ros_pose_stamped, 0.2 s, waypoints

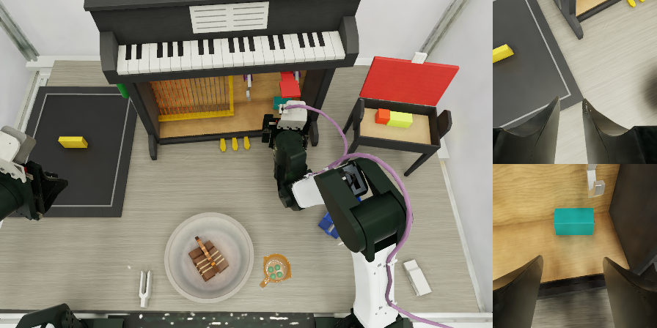R 509 -153 55, 99 -4 -14, -4 -100 -1, 64. L 258 289 247, 79 -36 -50, -41 -91 0, 26. Camera 12 -44 826, 43 -2 -90, 0 -100 2
right_pose: {position: {x: 0.5092, y: -0.1535, z: 0.0548}, orientation: {x: 0.755, y: -0.021, z: 0.655, w: 0.010}}
right_gripper: {position: 0.0640}
left_pose: {position: {x: 0.2582, y: 0.2890, z: 0.2474}, orientation: {x: 0.846, y: -0.184, z: 0.489, w: 0.104}}
left_gripper: {position: 0.0258}

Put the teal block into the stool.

right_pose: {position: {x: 0.5403, y: -0.1582, z: 0.0631}, orientation: {x: 0.744, y: -0.019, z: 0.667, w: 0.015}}
right_gripper: {position: 0.0636}
left_pose: {position: {x: 0.2582, y: 0.2890, z: 0.2476}, orientation: {x: 0.846, y: -0.184, z: 0.490, w: 0.104}}
left_gripper: {position: 0.0259}
